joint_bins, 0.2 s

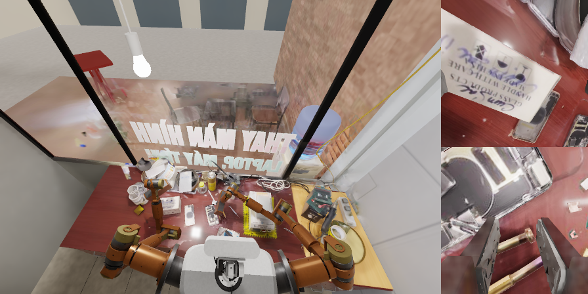R joints 151 -100 -134 -63 45 85 -17, 414 73 50, 9 28 -96, 98 -18 4, 22. L joints 51 105 -105 -118 14 135 -36, 422 451 209, 26 -2 -97, 61 -77 18, 84. Camera -105 32 1312, 67 3 -74, 5 -100 1

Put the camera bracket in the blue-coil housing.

132 129 134 152 120 105 162 67 128 128 128 128 128 128 128 252
